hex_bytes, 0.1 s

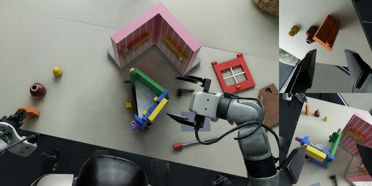R 86 702 173, -85 40 33, 24 -26 94, 82. L -350 848 148, -2 83 56, -75 36 -56, 46. Camera 936, 0 97 25, 100 0 0

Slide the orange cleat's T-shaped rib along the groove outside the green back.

83084E7D882B8757810017E77EF7FC7CC82872F6ED
